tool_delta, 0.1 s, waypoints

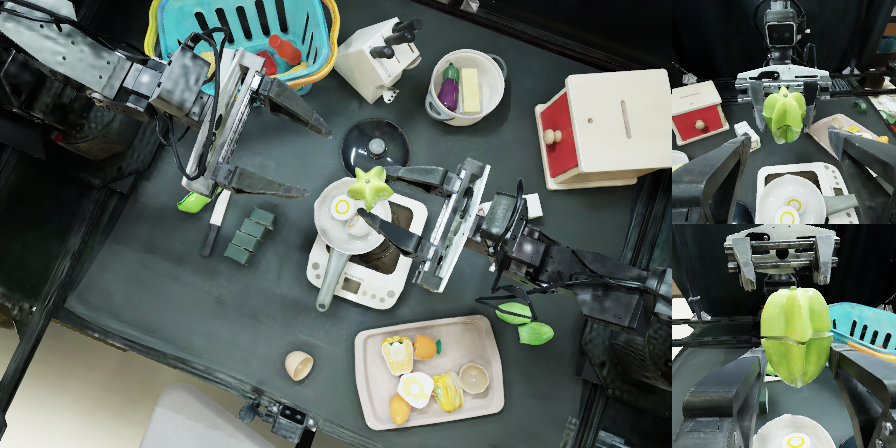R 47 476 106, -92 -6 39, 39 0 92, 42. L -23 436 131, 93 9 -36, -36 1 -93, 60. Camera 706, 1 99 15, 100 -1 0

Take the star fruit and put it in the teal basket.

R495491501502500500458 L495504502499500500501
